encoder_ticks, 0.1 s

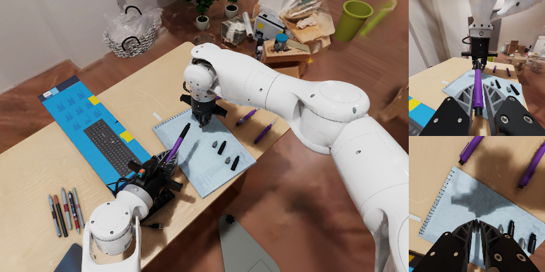R joints -22 -53 12 -50 163 13 -76, 533 -302 53, 4 -1 -100, -90 -44 -3, 13. L joints 74 -82 -58 -86 -6 19 -36, 467 -146 130, 41 -87 -28, -91 -42 0, 14. Camera 155 2 763, 40 -34 -85, -64 -77 0
1801,1447,2185,1477,3907,2194,1184,13,2885,1113,1386,1067,1982,2266,1641,14

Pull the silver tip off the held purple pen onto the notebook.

1770,1391,2217,1583,3880,2237,1197,0,2885,1113,1386,1067,1982,2266,1641,0
